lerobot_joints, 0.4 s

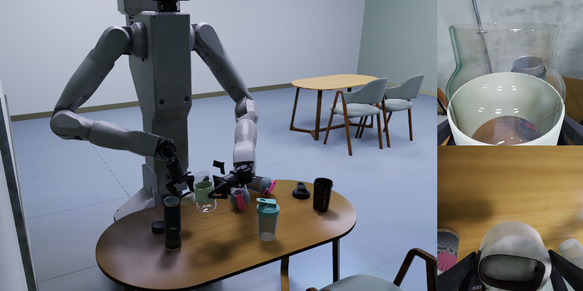R joints -17 -43 62 106 85 27 51, 421 -79 145, 32 22 -92, -9 97 20, 66. L joints 24 26 -53 -68 28 -24 43, 559 -55 215, 18 -98 -8, -98 -17 -13, 81. Torso joints -233. Base. Head 0 64. Camera 1844 -677 932, -83 44 -34, 47 88 0
{"right_j1.pos": -17.2, "right_j2.pos": -43.1, "right_j3.pos": 61.6, "right_j4.pos": 106.2, "right_j5.pos": 84.6, "right_j6.pos": 26.9, "right_j7.pos": 50.9, "right_grip.pos": 74, "left_j1.pos": 24.1, "left_j2.pos": 25.7, "left_j3.pos": -52.9, "left_j4.pos": -67.8, "left_j5.pos": 28.0, "left_j6.pos": -23.9, "left_j7.pos": 43.4, "left_grip.pos": 90, "t1.pos": -233.2, "forward.pos": 0.0, "left.pos": 0.0, "turn_left.pos": 0.0, "pan.pos": 0.0, "tilt.pos": 64.5}

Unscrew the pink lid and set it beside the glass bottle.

{"right_j1.pos": -18.1, "right_j2.pos": -37.5, "right_j3.pos": 62.6, "right_j4.pos": 98.3, "right_j5.pos": 78.4, "right_j6.pos": 30.4, "right_j7.pos": 58.4, "right_grip.pos": 29, "left_j1.pos": 25.0, "left_j2.pos": 18.7, "left_j3.pos": -52.1, "left_j4.pos": -54.3, "left_j5.pos": 33.6, "left_j6.pos": -27.9, "left_j7.pos": 53.5, "left_grip.pos": 44, "t1.pos": -233.3, "forward.pos": 0.0, "left.pos": 0.0, "turn_left.pos": 0.0, "pan.pos": 0.0, "tilt.pos": 64.5}
